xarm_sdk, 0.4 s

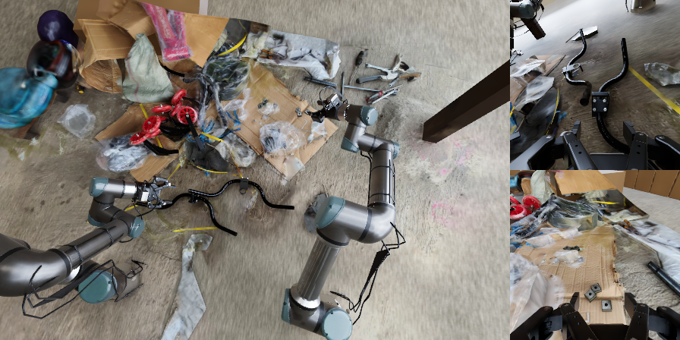R 911 -304 112, 39 62 -68, 85 -53 -1, 70. L 401 286 104, 13 -72 -68, -93 14 -33, 66. Camera 228 -118 1344, 26 4 -96, 14 -99 0
right.set_servo_cartesian([911.3, -303.9, 112.3, -179.6, -46.9, 57.4])
right.set_gripper_position(676)
left.set_servo_cartesian([401.1, 285.6, 104.4, -153.9, -40.6, -116.3])
left.set_gripper_position(638)

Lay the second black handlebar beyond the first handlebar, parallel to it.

right.set_servo_cartesian([911.3, -304.0, 112.3, -179.6, -46.9, 57.5])
right.set_gripper_position(680)
left.set_servo_cartesian([405.7, 262.0, 78.6, -154.1, -40.7, -116.2])
left.set_gripper_position(524)
